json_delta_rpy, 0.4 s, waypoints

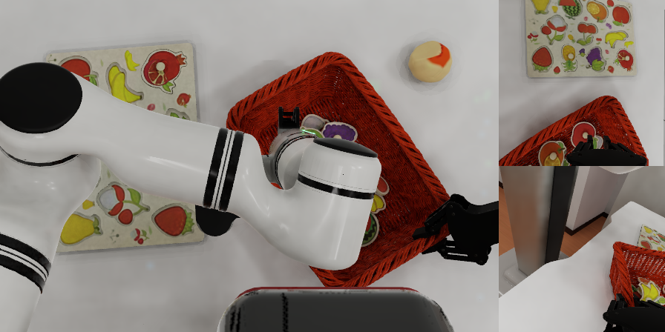R 174 -174 80, -20 72 -67, 81 51 31, 14. L 295 6 110, 30 1 -95, 95 -1 30, 20. Camera 139 39 851, 17 2 -99, 1 -100 -2

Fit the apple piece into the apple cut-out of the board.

{"right": {"position": {"x": 0.1, "y": 0.0, "z": 0.1}, "rotation": {"roll": 0.0, "pitch": -0.1, "yaw": 0.0}, "grip": 0.16}, "left": {"position": {"x": -8.1, "y": -16.7, "z": -33.3}, "rotation": {"roll": -1.7, "pitch": -0.4, "yaw": 9.7}}}
